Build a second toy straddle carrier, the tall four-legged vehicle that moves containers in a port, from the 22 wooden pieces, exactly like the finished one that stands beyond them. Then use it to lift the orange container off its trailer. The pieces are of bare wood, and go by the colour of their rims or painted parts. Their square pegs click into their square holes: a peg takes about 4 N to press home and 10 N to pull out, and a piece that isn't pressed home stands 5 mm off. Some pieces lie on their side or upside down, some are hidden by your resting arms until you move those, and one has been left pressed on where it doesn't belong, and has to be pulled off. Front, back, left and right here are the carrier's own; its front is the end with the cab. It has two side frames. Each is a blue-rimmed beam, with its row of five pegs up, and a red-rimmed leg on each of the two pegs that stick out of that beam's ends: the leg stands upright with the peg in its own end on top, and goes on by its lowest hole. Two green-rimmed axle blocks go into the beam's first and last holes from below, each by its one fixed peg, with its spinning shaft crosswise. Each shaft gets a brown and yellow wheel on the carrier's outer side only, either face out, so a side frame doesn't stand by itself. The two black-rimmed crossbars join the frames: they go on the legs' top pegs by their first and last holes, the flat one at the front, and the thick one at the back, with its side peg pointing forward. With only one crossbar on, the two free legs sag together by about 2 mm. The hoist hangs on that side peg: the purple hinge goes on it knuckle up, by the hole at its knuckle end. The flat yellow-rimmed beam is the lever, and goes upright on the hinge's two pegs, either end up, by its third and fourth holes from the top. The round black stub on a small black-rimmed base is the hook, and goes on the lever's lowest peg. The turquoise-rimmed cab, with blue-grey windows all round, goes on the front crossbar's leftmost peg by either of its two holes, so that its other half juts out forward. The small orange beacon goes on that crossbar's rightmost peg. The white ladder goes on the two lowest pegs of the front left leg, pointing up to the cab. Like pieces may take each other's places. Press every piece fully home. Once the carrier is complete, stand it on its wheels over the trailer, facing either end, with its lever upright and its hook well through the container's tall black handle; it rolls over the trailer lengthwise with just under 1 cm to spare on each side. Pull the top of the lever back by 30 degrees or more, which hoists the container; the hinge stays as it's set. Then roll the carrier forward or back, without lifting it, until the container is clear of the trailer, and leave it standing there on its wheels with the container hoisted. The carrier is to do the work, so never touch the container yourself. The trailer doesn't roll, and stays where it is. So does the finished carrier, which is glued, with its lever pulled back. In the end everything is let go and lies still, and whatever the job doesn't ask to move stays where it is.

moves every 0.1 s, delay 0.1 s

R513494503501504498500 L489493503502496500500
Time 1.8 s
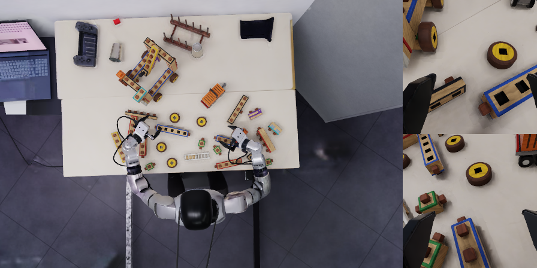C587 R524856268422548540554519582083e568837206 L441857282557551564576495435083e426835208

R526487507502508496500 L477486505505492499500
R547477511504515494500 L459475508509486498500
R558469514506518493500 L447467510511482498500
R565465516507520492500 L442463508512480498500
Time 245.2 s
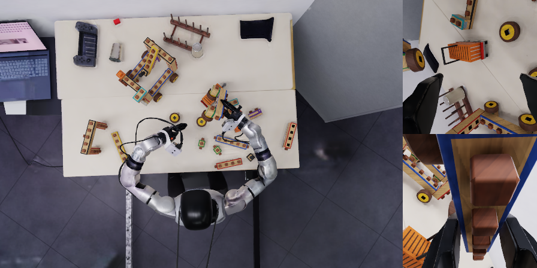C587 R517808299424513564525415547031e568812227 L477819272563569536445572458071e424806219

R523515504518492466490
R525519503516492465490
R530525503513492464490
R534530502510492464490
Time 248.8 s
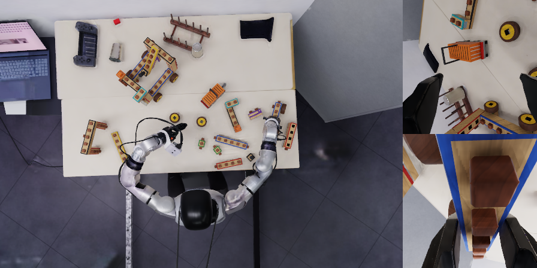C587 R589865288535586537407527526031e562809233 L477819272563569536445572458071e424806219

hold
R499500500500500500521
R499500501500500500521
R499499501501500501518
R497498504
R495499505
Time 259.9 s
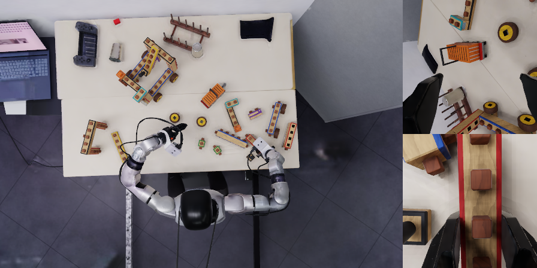C587 R569874253471591529570499572031e579812198 L478820272563569535445572457071e426810221

L497493502502498499500e516528512
L497498501
L497504500
L498506499
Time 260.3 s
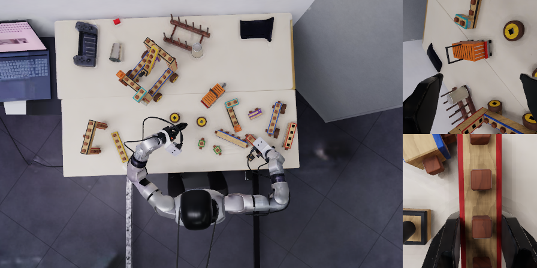C587 R569874253471591529570499572031e579812198 L477818273563568538446573459071e428815224

L500506499
L500504499
L500502499
hold
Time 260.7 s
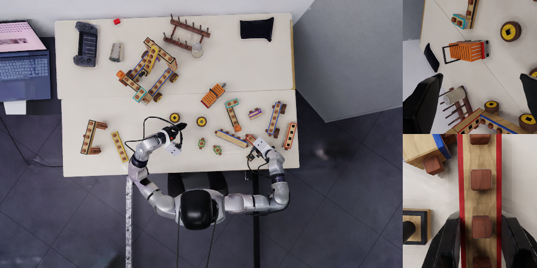C587 R569874253471591529570499572031e579812198 L477819272563568536446573457071e429817224

hold
hold
hold
R500500500500500500521
R500500500500500500521
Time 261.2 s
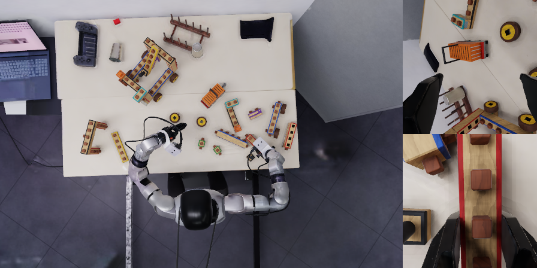C587 R569874253471591529570499572041e579812198 L477819272563568536446573457071e429817224

R500500500500500500518
hold
hold
hold
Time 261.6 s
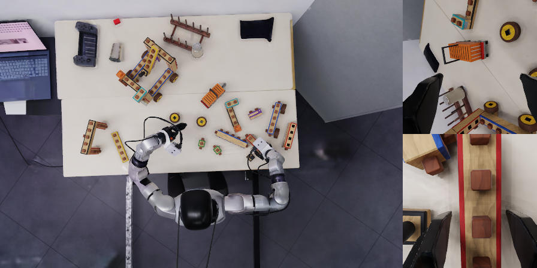C587 R569874253471591530570499572051e579811198 L477819272563568536446573457071e428818223

hold
R501493497 L487505499499494497481
R503486495500499500500 L474509497498487494481
R503472493501499502495 L455514494496478488489
R502461495503499504495 L444513492496473484500e468504444
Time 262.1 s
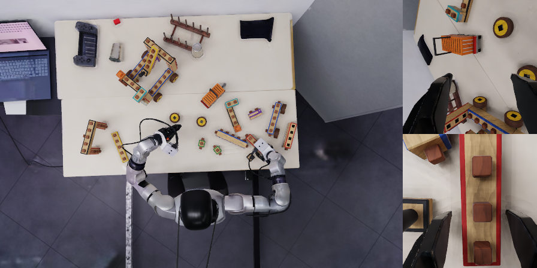C587 R572871249473592528570499572050e579807195 L468825271562567542458573446053e424820215

R495444494507499508500 L439513492497469482500e472501439
R488429499513500512500 L443510493498469481500
R485433493523501518500 L447509494499468480500
R486447484528502521500 L445507496499466481500
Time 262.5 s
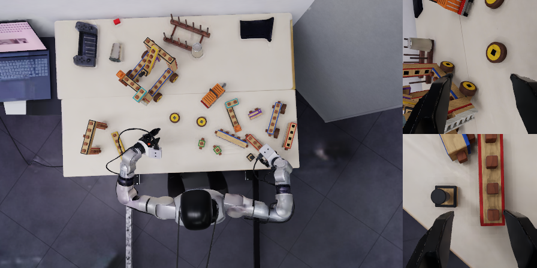C587 R570851243458581542572501569047e577807181 L443836267552558562505570429053e417824194

R487492476527501521500 L446509496498465482500
R486527476523500518500 L447511496498465482500
R488551481516499514500 L449514494497465482500
R491557483509498510500 L451517493496465482500
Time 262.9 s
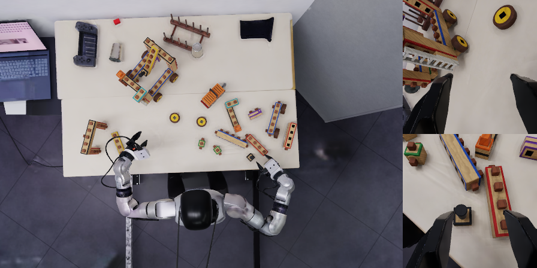C587 R567856237446557562575498566047e571819169 L426842264536553577545562436053e418829184

R493547487504498506500 L454519492495464482500
R495536487502499504500 L455521492494464482500
R496520491 L458523491493464481500
R497510494 L459524490492465481500
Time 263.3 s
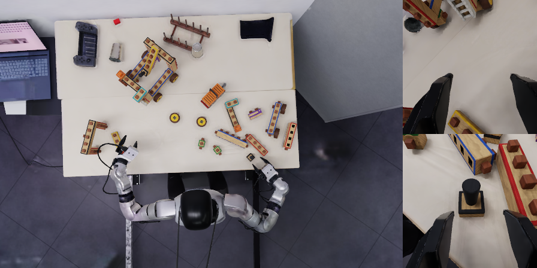C587 R566869235443550565574498567047e567829169 L409851261510553584585540465053e421834180

R496504495 L464526489492465481500
R496502496 L466526488492465482500
R496501497 L471529486491464481500
R497501497 L474529486491464481500
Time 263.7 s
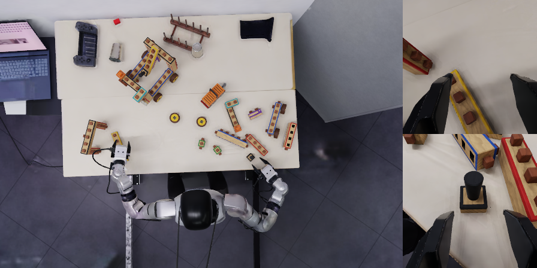C587 R566869234443550565574498567047e566830169 L399859258488560579599516503053e425839184

R497501498 L480528486491468483500
R498500498 L484525486491471485500
L488519488493479489500
L492515490494484492500
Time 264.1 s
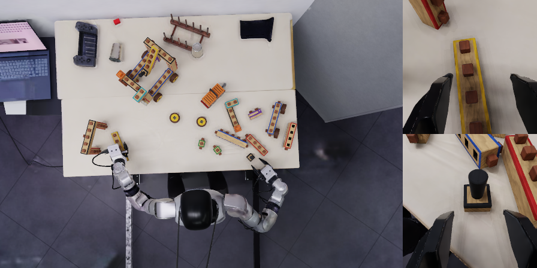C587 R565870233442551564574499568047e566830168 L395867255476569568594499534053e428843190

L494509493496492497500
L497504496497497500500
L497502497
L498500498
